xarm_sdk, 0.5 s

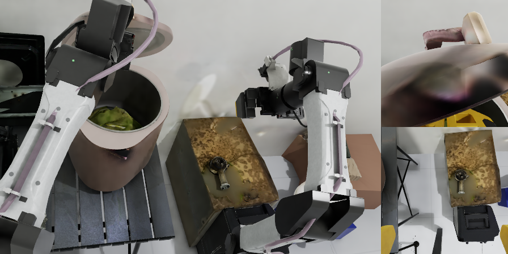R 272 -282 300, 45 -2 -89, -2 -100 1, 94. L 364 83 414, 88 -24 -42, -27 -96 -1, 0. Camera -238 190 895, 57 -35 -74, -22 -94 27
right.set_servo_cartesian([271.8, -281.6, 299.6, 179.1, -27.1, -0.7])
right.set_gripper_position(849)
left.set_servo_cartesian([364.0, 83.4, 413.6, -178.4, -65.4, -17.0])
left.set_gripper_position(0)

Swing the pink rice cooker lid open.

right.set_servo_cartesian([271.9, -281.7, 299.7, 179.1, -27.1, -0.6])
right.set_gripper_position(850)
left.set_servo_cartesian([434.1, 89.0, 450.5, -178.2, -69.3, -17.4])
